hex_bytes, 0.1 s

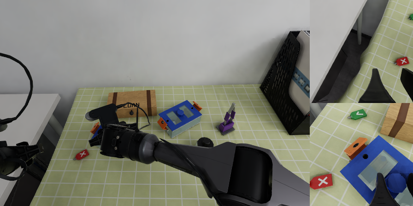R -155 498 326, -27 76 59, 91 0 41, 37. L -345 402 197, -22 82 53, 92 -1 40, 34. Camera 567, -2 74 67, 100 3 0

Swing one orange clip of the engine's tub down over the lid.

83080D7918008008009FD83587D8597CF7B97F1B49
